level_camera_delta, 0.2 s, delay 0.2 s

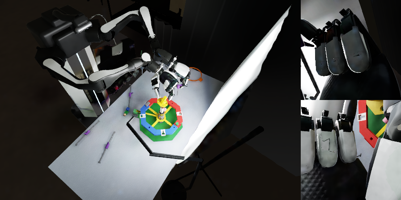R 78 746 498, -21 66 -72, -96 -26 4, 47, tips 39 103 69, 40 32 75, 23 74 8, 39 72 -5, 53 72 -17. L 181 829 630, -9 60 -80, 98 -9 -18, 13, tips 31 -92 69, 31 -52 72, 20 -74 9, 32 -73 -5, 47 -73 -20. Camera 1024, 0 84 54, 100 0 0

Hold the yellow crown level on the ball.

R497511492500500500497 L500500500500500500487t500500500r500500500
